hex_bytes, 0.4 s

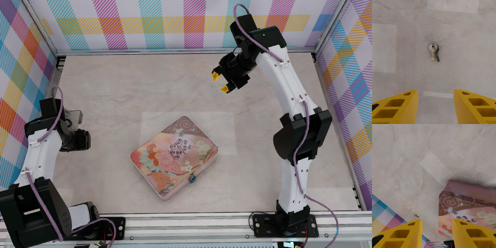R 103 709 551, -43 89 14, 60 39 -70, 29. L -367 850 410, -3 95 32, 100 0 9, 35. Camera 943, -1 87 49, 100 1 0

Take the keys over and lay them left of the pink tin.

800800800800800800AD97F67F37FB8028077FF9CD
